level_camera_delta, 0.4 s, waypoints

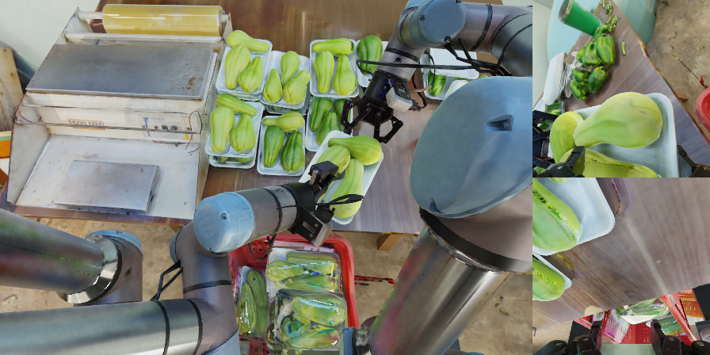R 191 615 384, -37 69 -61, 85 -1 -53, 53. L 107 581 247, 62 67 42, -37 72 -59, 88. Camera 752, -4 89 44, 100 5 0

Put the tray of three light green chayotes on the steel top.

R437435536500519500499 L415435552503515503499
